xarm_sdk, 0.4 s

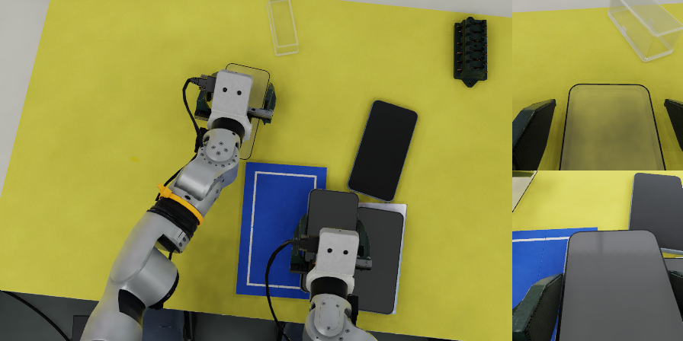R 259 -126 48, 87 -5 -49, -5 -100 2, 73. L 471 17 26, 86 -14 -49, -16 -99 0, 79. Camera 144 -25 976, 20 1 -98, 7 -100 0
right.set_servo_cartesian([258.9, -125.9, 47.7, 178.0, -60.4, -1.2])
right.set_gripper_position(783)
left.set_servo_cartesian([470.7, 17.0, 25.8, 179.6, -60.5, -8.6])
left.set_gripper_position(842)

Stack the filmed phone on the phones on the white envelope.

right.set_servo_cartesian([245.9, -174.0, 50.7, 179.9, -61.2, -4.8])
right.set_gripper_position(639)
left.set_servo_cartesian([470.7, 17.1, 26.0, 179.5, -60.5, -8.5])
left.set_gripper_position(850)
